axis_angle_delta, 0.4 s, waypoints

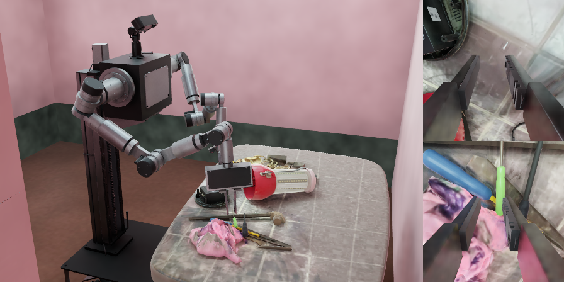R 520 -307 72, 8 2 -100, 91 40 9, 21. L 374 0 78, 6 -19 -98, -44 88 -19, 24. Camera 940 -1679 862, -32 88 -34, 94 34 0

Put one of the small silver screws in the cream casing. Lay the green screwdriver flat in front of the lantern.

right position: 0.1 0.3 0.2; rotation: 0.33 0.50 0.80 0.2; gripper: 2.1
left position: -0.1 0.4 -2.3; rotation: 0.85 0.51 -0.10 11.8; gripper: 2.2
